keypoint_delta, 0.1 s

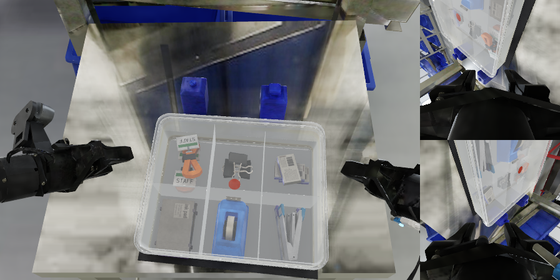R 194 565 244, -51 63 59, -70 -70 14, 45. L -179 566 283, 63 64 44, -71 71 0, 45. Camera 705, -5 87 49, 100 5 0

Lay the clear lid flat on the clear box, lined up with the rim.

R502496503506500506501493508 L499496501494502506500495506
